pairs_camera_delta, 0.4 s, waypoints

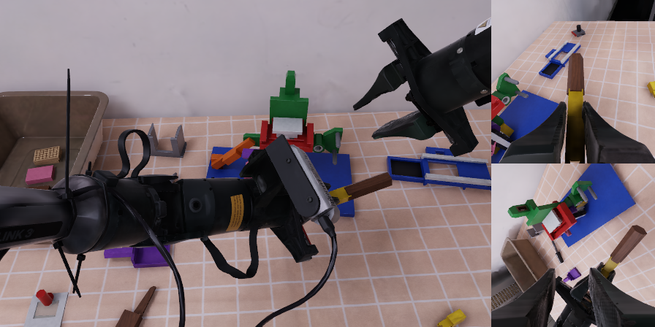R 147 -54 456, -48 28 83, 55 83 3, 30. L 98 42 507, 83 0 56, 36 77 -53, 15. Camera 543, -3 -68 -73

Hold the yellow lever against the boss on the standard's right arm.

R: position x=-7 y=-25 z=-16 rotation rx=+3.2 ry=-6.4 rz=+4.9 grip=-1 | L: position x=-37 y=-88 z=-49 rotation rx=+10.1 ry=-1.3 rz=-10.1 grip=-15
